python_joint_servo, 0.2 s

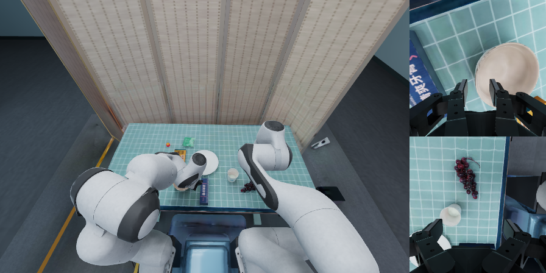R joints 1 -41 1 -154 0 112 46, 326 -243 296, -2 0 -100, -100 -1 2, 85. L joints -14 -4 -14 -159 23 151 107, 343 96 86, 7 20 -98, 34 92 21, 32. Camera -74 3 1061, 62 1 -78, 1 -100 0
right.servo_j([0.011, -0.709, 0.015, -2.688, 0.007, 1.962, 0.796])
right.gripper.move(0.085)
left.servo_j([-0.239, -0.069, -0.242, -2.768, 0.404, 2.638, 1.870])
left.gripper.move(0.032)

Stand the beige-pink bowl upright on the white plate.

left.servo_j([-0.228, -0.077, -0.250, -2.780, 0.405, 2.647, 1.874])
